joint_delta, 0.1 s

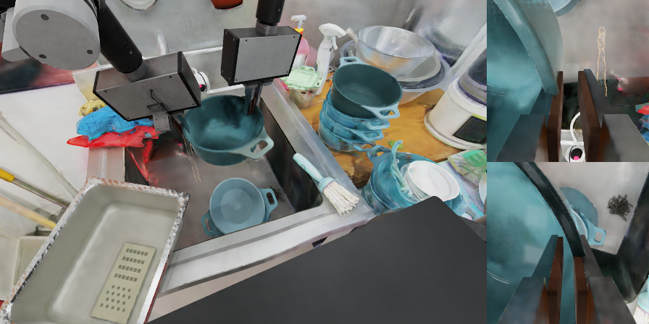R joints 32 77 -20 -81 128 77 51, 513 -194 427, -2 16 -99, 14 -98 -16, 5. L joints -19 101 -8 -80 -98 83 103, 512 -38 423, 16 -27 -95, 31 93 -21, 8. Torso joints 476. Base. Head -22 53. Camera 130 -22 772, 56 -23 -79, -37 -93 1

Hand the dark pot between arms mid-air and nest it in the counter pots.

R500500500500500501496495 L500500500500500501500525 B500500500
